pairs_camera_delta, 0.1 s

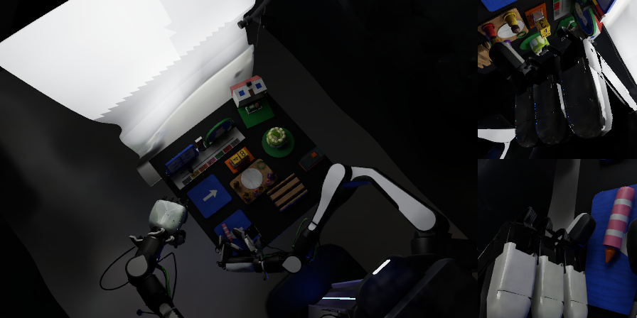R -33 249 1347, -31 -37 88, 89 -45 12, 28, tips 40 98 67, 43 44 73, 23 74 5, 38 72 -9, 49 71 -26. L -166 201 1226, 62 30 73, 15 -95 27, 18, tips 34 -95 73, 35 -49 74, 17 -76 7, 31 -76 -4, 42 -79 -24. Camera 1392, 0 -28 -96

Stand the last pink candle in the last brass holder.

R: position x=+1 y=+3 z=+8 rotation rx=-0.5 ry=+0.2 rz=-0.2 grip=-2 thumb thumb_x=+0 thumb_y=-1 thumb_z=+0 index index_x=+0 index_y=+0 index_z=+0 | L: position x=+0 y=+0 z=+0 rotation rx=-0.1 ry=+0.0 rz=+0.1 grip=+4 thumb thumb_x=+0 thumb_y=+1 thumb_z=+0 index index_x=+0 index_y=+0 index_z=+0 middle middle_x=+0 middle_y=+0 middle_z=+0
